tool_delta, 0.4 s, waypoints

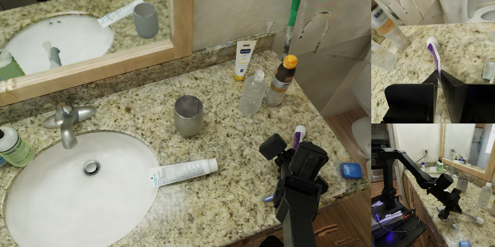R 286 719 335, 31 60 74, 71 38 -60, 2. Camera 758, 0 85 52, 100 1 0

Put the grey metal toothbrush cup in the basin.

R498502500499499500529
